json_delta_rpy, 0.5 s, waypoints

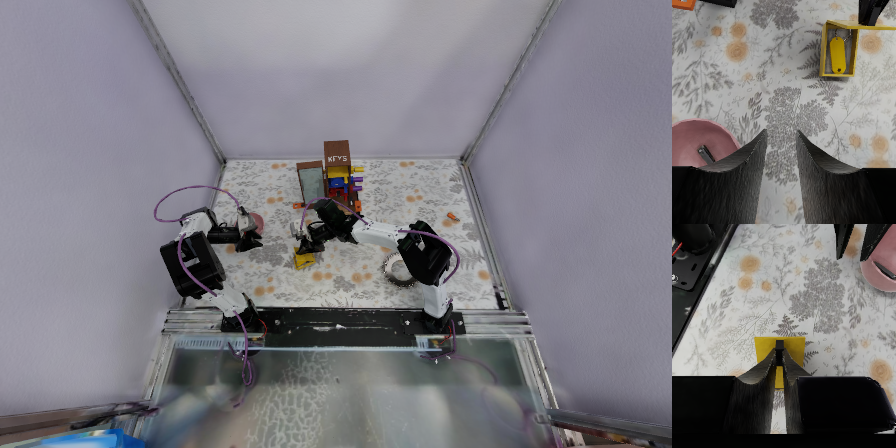R 219 143 108, -26 85 -46, 95 31 4, 8. L 266 298 99, 27 -82 -50, -95 -31 0, 29. Camera -173 -1 957, 51 2 -86, 1 -100 -2

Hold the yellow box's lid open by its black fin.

{"right": {"position": {"x": -7.2, "y": 7.9, "z": -47.3}, "rotation": {"roll": -24.5, "pitch": -5.9, "yaw": 0.4}, "grip": 0.00}, "left": {"position": {"x": -3.3, "y": -7.3, "z": 10.1}, "rotation": {"roll": -2.6, "pitch": 0.3, "yaw": -0.1}}}
